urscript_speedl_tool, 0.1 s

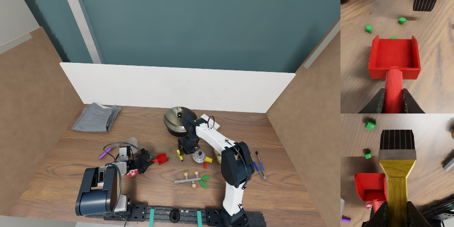R 78 757 369, -39 90 -19, 42 -1 -91, 17. L -90 817 342, 77 53 36, 43 -2 -90, 16. Camera 882, 2 74 67, 100 -2 0

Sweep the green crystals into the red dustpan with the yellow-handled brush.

speedl(in_tool([0.005, -0.033, -0.087, -0.08, -0.16, 0.05]), a=5) # right
rq_move(251) # right
speedl(in_tool([-0.055, 0.014, 0.077, 0.17, -0.52, -0.10]), a=5) # left
rq_move(255) # left
